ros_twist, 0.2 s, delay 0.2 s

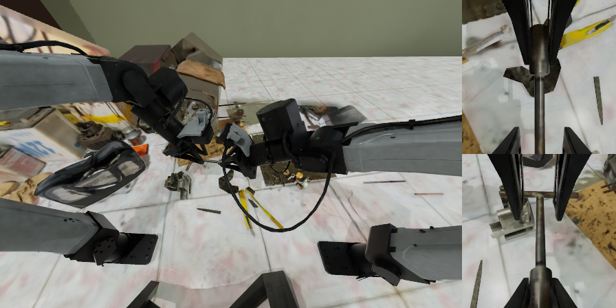R 207 36 151, 14 83 -54, 99 -17 -1, 16. L 219 105 161, -11 -55 -83, -98 17 1, 30. Camera -13 4 464, 62 4 -78, 4 -100 -2

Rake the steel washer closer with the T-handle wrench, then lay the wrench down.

right_twist: {linear: {x: 0.002, y: -0.012, z: 0.002}, angular: {x: 0.00, y: -0.01, z: -0.04}}
right_gripper: {position: 0.000}
left_twist: {linear: {x: 0.006, y: 0.061, z: 0.109}, angular: {x: 0.00, y: 0.01, z: -0.01}}
left_gripper: {position: 0.033}
